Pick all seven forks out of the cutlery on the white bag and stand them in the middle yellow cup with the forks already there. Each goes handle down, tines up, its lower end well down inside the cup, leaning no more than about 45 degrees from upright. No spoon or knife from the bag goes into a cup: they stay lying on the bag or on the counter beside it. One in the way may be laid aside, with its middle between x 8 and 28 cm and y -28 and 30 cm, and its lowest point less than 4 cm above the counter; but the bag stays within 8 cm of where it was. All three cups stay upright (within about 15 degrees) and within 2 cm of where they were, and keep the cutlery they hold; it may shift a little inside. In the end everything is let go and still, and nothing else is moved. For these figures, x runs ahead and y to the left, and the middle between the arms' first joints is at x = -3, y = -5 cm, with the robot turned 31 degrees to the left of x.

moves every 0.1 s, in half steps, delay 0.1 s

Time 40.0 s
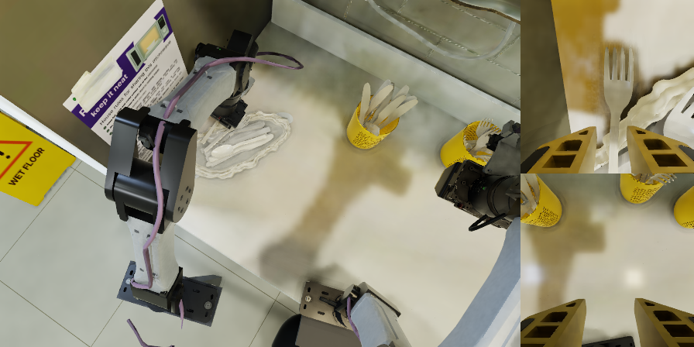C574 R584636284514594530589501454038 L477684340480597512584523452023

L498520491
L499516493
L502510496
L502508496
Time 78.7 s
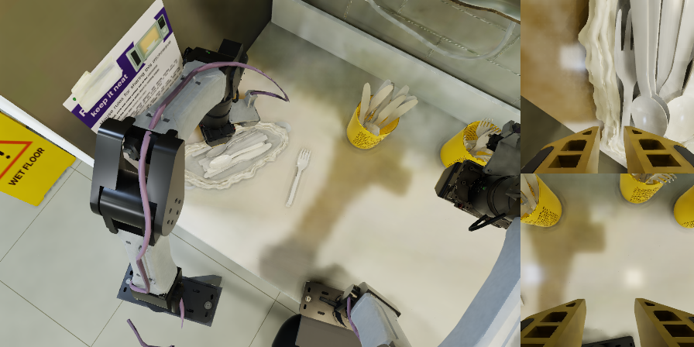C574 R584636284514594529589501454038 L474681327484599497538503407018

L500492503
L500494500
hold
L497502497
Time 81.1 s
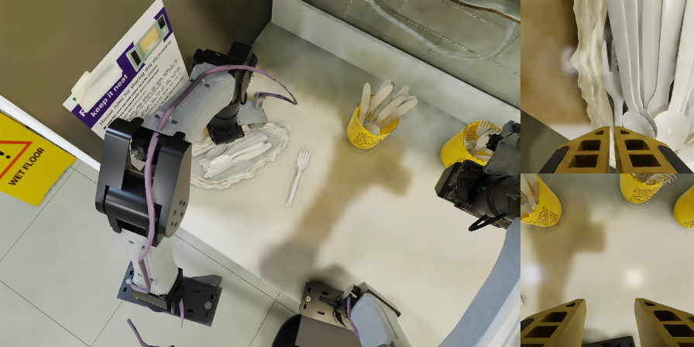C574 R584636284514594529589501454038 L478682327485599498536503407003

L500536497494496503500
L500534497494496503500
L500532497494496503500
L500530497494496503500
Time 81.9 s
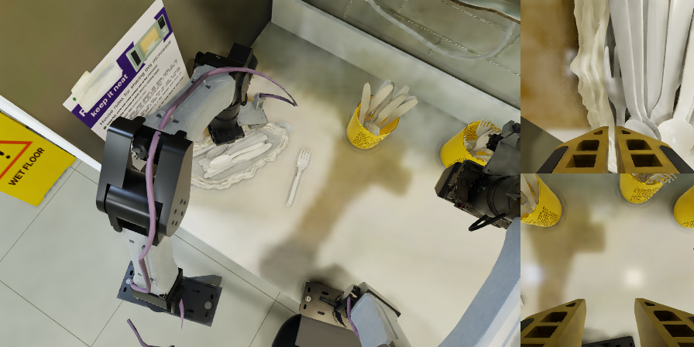C574 R584636284514594529589501454038 L479684327485599498536504407005

L502526487493496504505
L502526487494496503507
L503522489494496503505
L502520490496496501506
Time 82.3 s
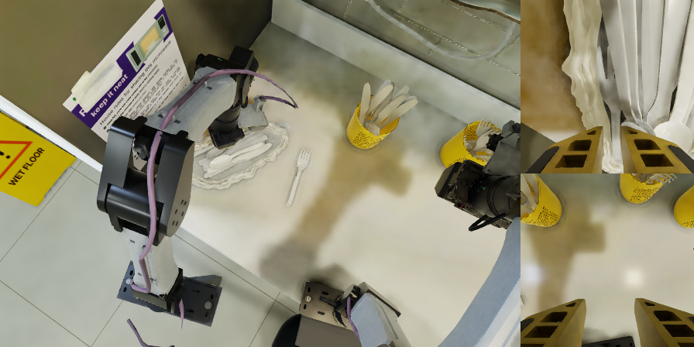C574 R584636284514594529589501454038 L479685326485599497536503407014

L503518492
L503516492
L505512493
L503512494
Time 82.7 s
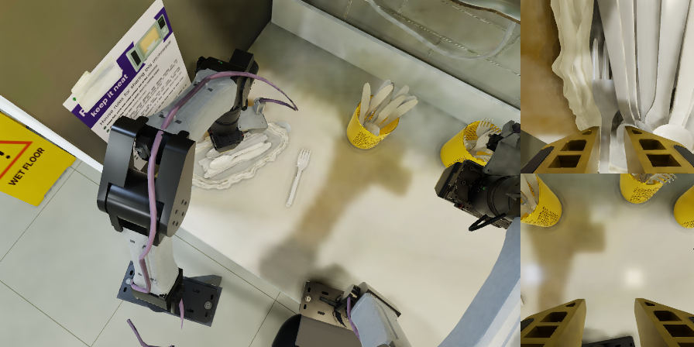C574 R584636284514594529589501454038 L479686325485599496536502407018

L503512494
L503512494
L503510494
L503510494
L503510494
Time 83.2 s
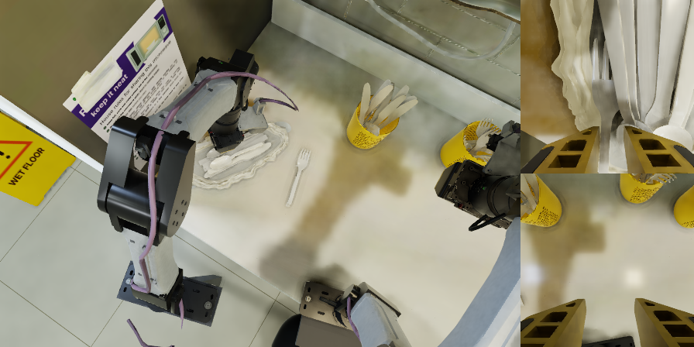C574 R584636284514594529589501454038 L479686325484599496537502407018

L503510494
L502510496
L502510496
L502510496
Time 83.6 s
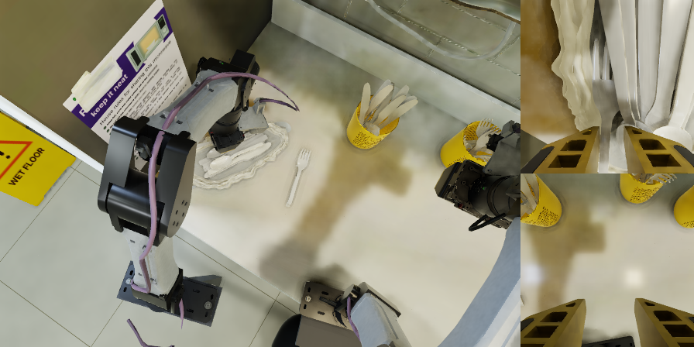C574 R584636284514594529589501454038 L479686325484599497538503408018

L502510496
L502510496
L502508496
L502510496
L502510496
L502508496497502500494
L502508496497502500494
L503508497497500500491
L501508499497500500493
L501508499497500500495
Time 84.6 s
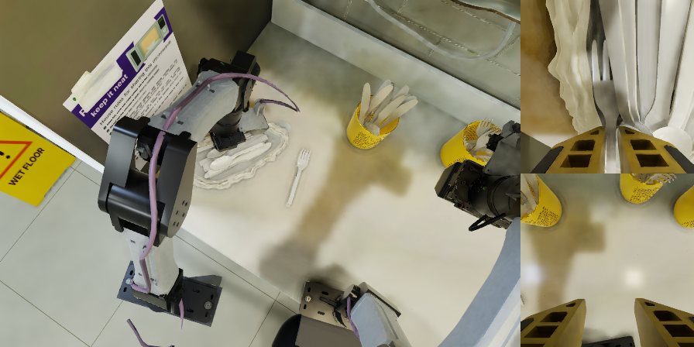C574 R584636284514594529589501454038 L479686325484599496538503407008

L499506501497500500495
L499506501499500501495
L499504501499500501495
L497500503499500501504
L496498504
L493490507
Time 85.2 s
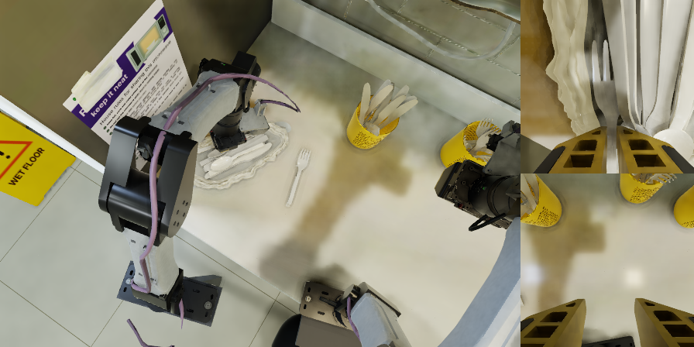C574 R584636284514594529589501454038 L479686325484599496538502407007

L488484508
L483478508
L480472508
L471466507
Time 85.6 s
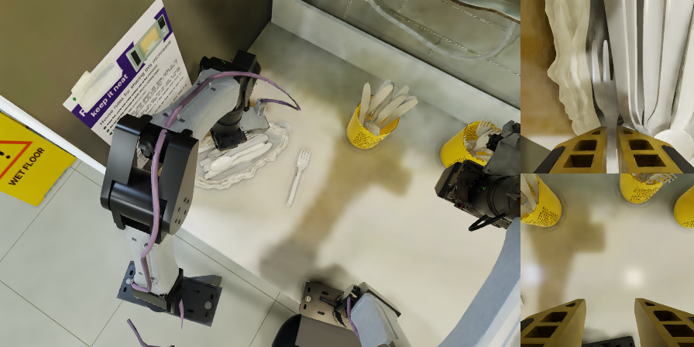C574 R584636284514594529589501454038 L479686325484599495538501407007

L466458507
L466450507
L469440507506504500500
L477428508507504499500
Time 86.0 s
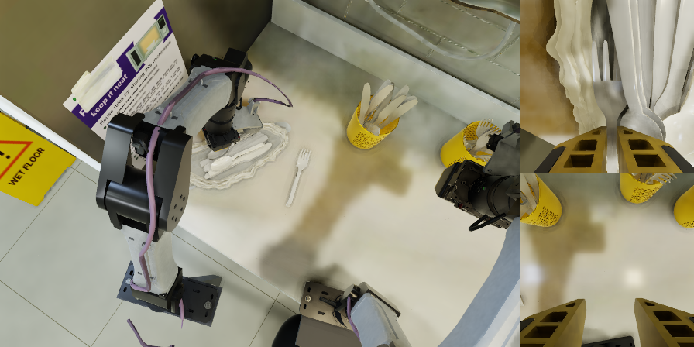C574 R585636284514594529589501454038 L475686324484598491539498408007

L481418506510504499500
L487420507510504499500
L488428505510502499500
L489442502508502500500
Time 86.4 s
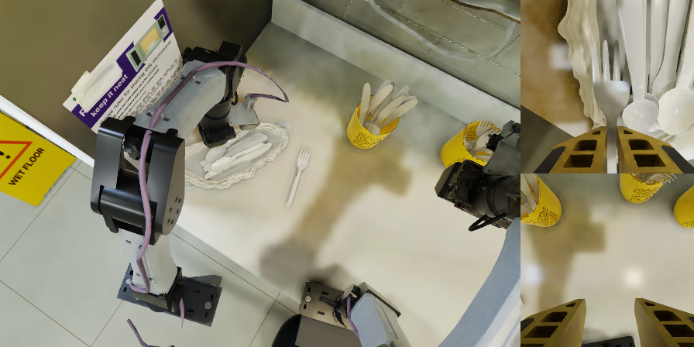C574 R585636284514594529589501454038 L474681325484598491538498408007

L489450502508502500500
L488454505508502500500
L490454507510502499500
L491454508511502500500
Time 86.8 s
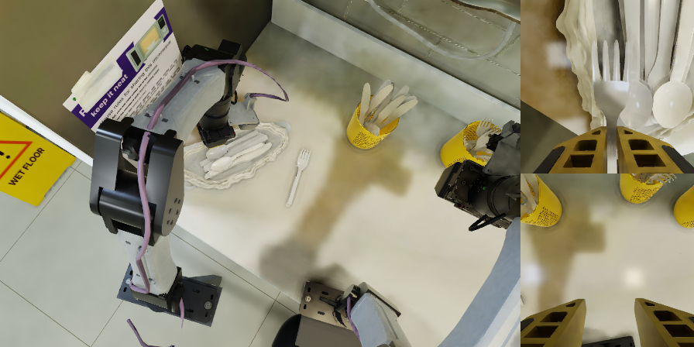C574 R585636284514594529589501454038 L474680324484598490538497407007

L490454509511502500500
L493458510510502499500
L493472507508500500500
L494490503
